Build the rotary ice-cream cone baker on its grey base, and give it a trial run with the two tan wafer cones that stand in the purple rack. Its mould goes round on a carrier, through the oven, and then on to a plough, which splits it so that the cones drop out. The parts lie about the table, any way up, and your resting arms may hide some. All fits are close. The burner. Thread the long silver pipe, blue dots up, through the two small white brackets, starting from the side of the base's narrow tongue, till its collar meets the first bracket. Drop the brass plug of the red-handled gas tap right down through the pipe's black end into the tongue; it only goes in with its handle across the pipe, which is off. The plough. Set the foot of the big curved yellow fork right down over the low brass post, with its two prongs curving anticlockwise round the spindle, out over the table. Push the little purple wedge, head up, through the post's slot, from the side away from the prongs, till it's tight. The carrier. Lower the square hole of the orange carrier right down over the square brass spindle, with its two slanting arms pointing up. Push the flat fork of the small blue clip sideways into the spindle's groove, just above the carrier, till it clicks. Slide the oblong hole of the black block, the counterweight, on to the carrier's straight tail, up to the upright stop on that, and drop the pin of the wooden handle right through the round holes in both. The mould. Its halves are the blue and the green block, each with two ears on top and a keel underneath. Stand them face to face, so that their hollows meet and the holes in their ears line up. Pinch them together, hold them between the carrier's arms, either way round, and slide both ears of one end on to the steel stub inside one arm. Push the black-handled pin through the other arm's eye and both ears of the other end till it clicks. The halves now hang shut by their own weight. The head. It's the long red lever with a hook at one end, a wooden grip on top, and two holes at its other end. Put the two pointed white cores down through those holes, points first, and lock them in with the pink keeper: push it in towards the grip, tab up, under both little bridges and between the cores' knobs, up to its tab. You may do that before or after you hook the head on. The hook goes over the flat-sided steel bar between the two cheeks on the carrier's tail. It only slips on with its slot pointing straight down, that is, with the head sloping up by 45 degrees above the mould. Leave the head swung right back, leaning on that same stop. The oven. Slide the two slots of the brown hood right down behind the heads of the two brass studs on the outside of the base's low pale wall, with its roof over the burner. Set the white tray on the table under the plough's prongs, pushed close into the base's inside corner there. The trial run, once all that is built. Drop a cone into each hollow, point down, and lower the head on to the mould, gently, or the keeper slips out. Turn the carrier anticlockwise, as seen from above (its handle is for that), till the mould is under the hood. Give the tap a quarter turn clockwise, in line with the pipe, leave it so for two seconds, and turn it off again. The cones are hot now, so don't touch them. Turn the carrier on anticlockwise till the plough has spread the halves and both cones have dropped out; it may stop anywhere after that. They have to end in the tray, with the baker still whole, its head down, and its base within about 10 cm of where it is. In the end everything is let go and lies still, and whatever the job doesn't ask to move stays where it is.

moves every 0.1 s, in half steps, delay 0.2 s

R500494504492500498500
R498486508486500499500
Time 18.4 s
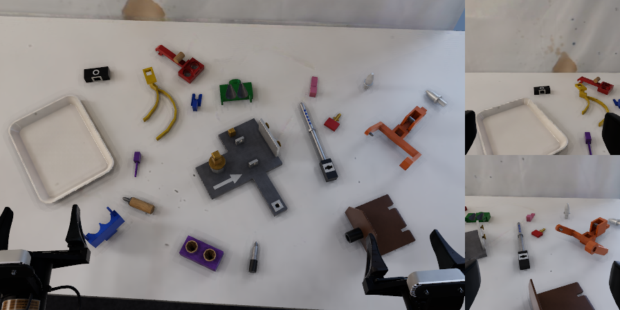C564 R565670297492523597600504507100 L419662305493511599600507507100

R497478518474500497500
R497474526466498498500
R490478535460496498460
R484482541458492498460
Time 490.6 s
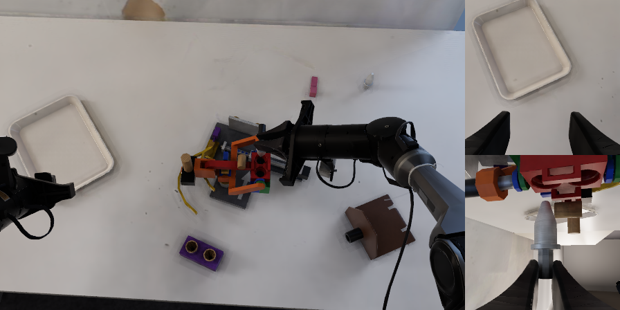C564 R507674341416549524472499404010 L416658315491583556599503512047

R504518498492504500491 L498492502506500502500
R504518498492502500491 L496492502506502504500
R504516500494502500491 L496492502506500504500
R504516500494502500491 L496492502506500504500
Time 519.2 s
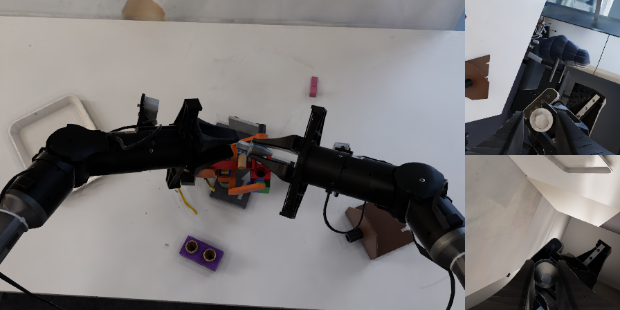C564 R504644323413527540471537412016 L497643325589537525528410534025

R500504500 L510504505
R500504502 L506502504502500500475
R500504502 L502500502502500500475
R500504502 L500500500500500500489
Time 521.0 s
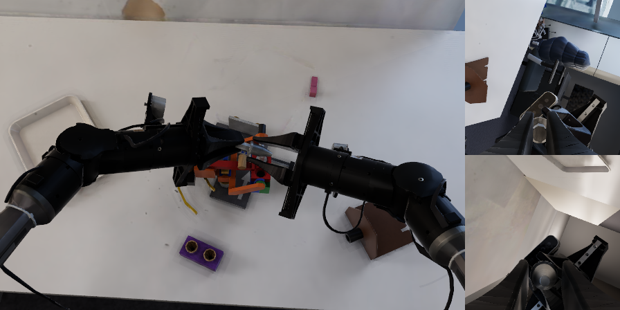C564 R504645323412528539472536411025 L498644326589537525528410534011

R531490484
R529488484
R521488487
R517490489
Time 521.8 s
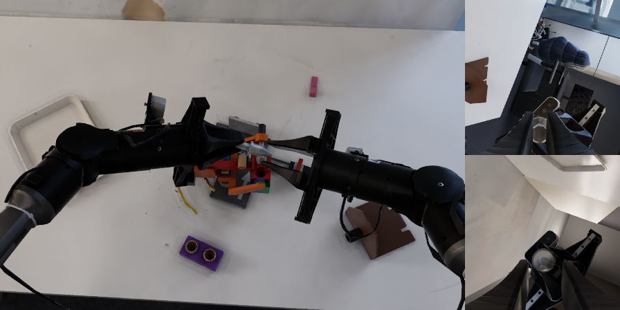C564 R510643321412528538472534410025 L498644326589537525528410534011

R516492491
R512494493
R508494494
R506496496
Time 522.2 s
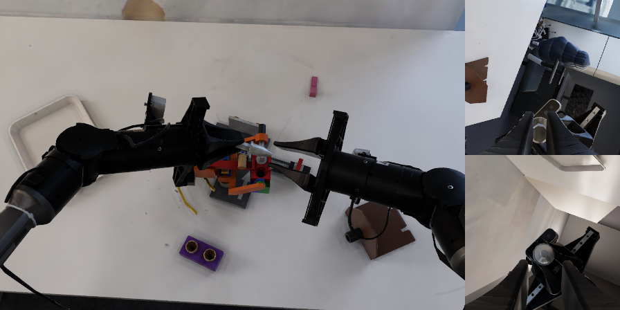C564 R512643320412527538472534410025 L498644326589537525528410534011

R506496496
R504496496
R504496496
R504496496
R504494496
R504494498
R504496498
R504498500
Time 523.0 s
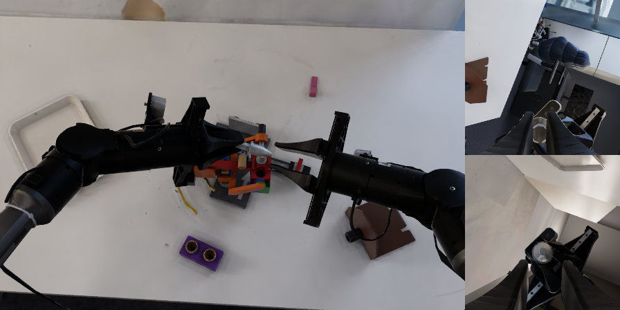C564 R512642319412527538472534410025 L498644326589537525528410534011

R504496500
R504498500
R504496500
R504496500
R504498500
R504496500
R504496500
R504496500
R508502496508500492500 L504502500506504504490
R510506493511498485500 L508506498510510507490
R518514491519494477500 L514510497519516513490
R524520491524494471500 L516520497523522519490
R528522491530492464500 L518528497525526525490
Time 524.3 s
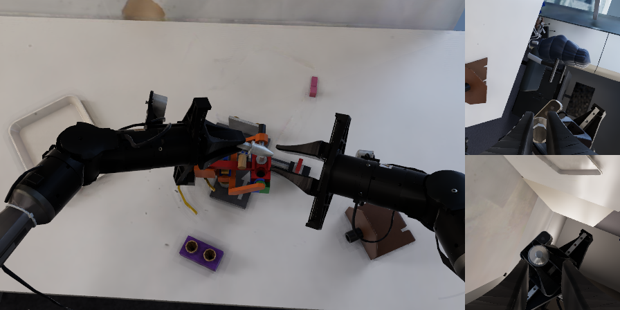C564 R513644318413531538476539411025 L499642326590537524530409527010

R529524488530490462500 L518532497527528527490
R534526490530490460500 L518532497529528526490
R536526492530490460500 L516534497529528524490
R538524494530490460500 L516534499529528524490
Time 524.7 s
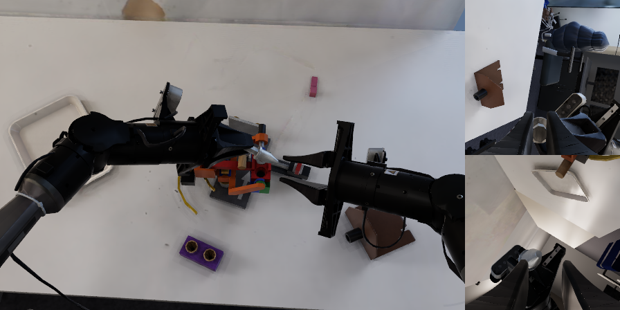C564 R517648315417542538490555417025 L503645325588545518544411507010

R540522496530490460500 L514536501529530524490
R542522498530490460500 L512536501529530524490
R544522498530490458500 L512536501529530524490
R546520500530490458500 L510536503529530524490
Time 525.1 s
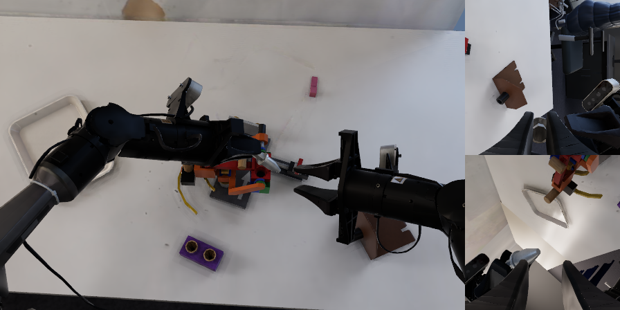C564 R523652313425553538509566426025 L506648325584552512554417484010

R550518499530490458500 L510536505529530524490
R552518501528490456500 L508536506529528524490
R554518503528490456500 L506536506529528524490
R556516503528490456500 L506536508529530524490
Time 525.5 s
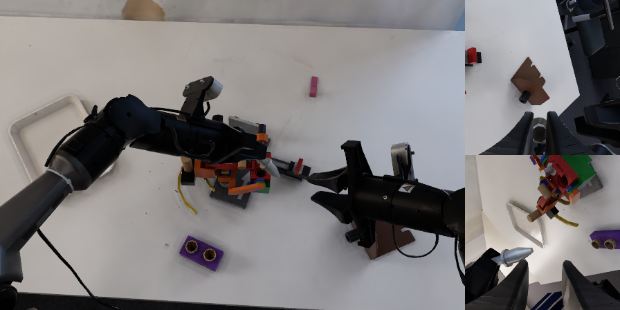C564 R529656311434563541530571437025 L508652325579560507558428461010

R558512505528488456500 L507536510527530525490
R558510505526488455500 L505536512527530525490
R560510505526488455500 L503536512527530525490
R562506505526490455500 L503536514529530524490
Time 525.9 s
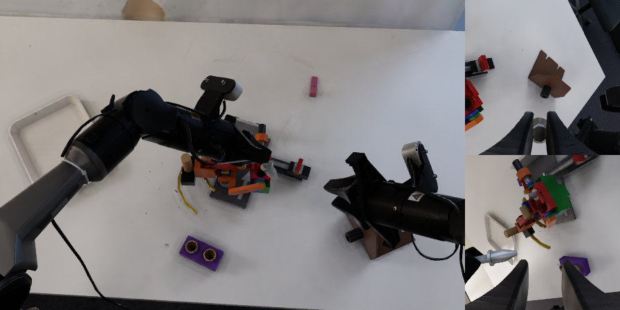C564 R538659310446572544550569448025 L509656326573568504557443441010

R564502507526490455500 L503536516529530524490
R564500507524488455500 L503536518529530524490
R566500505522488453500 L501536518527530525490
R566496505522488453500 L501534518527530523490
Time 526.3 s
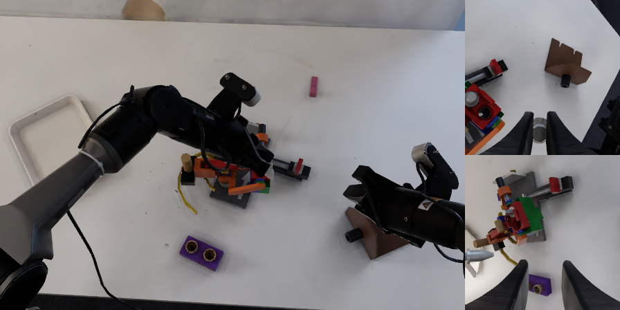C564 R547661309461579548569560459025 L510660327565576504550461423010

R568494504520488453500 L501534520527530523490
R568490504520488453500 L501534522529530524490
R570486504519488451500 L501532522529530524490
R570482502517488451500 L499532524527530525490
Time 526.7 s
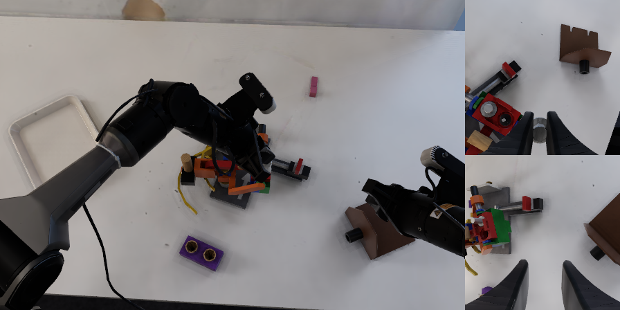C564 R557662308476583551585543469025 L511663330557582505539479410010

R570480502517490451500 L499532524527528525490
R550482505514492465500 L497526520519518517490
R544480506512494469500 L497532514511510511490
R540480506513494471500 L497536512506506508490
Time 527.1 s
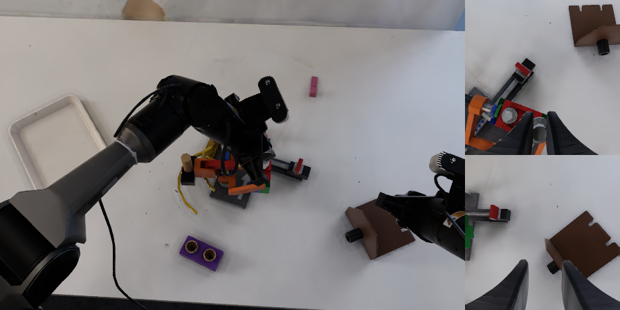C564 R566661307493584554594523477025 L512667332549587509525496403010

R540478506513494471500 L499538510504504506490
R534480506511494475500 L499538510504500506490
R530480506511496479500 L496538508
R526482509509496481500 L496536508
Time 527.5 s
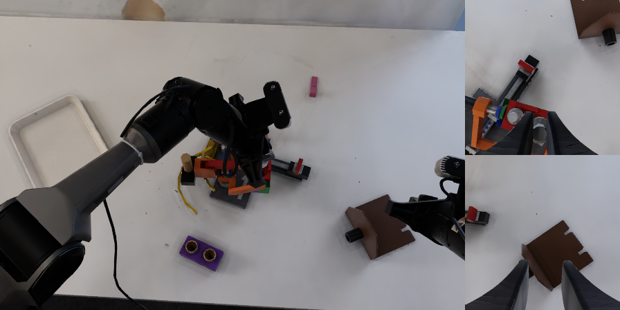C564 R571660306501583556597512480025 L512669333547588509521499402010

R524480509509496481500 L496536508
R521482509509496485500 L498530508
R519480509509496487500 L498530508
R519480509509496487500 L498530506
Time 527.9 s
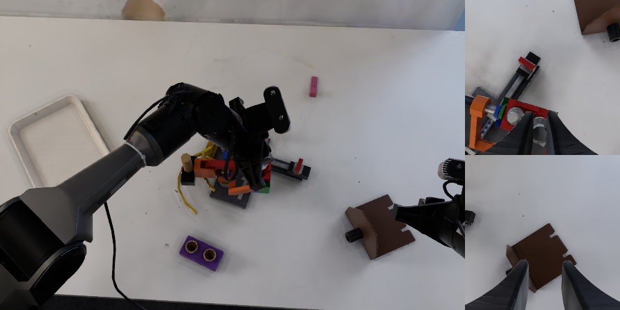C564 R575660305506583556598504482025 L512672333547588510521500402010

R517480509509498487500 L498528506
R515480509509498487500 L498524506
R511482509510498491500 L498518506
R507482512510498495500 L498516504
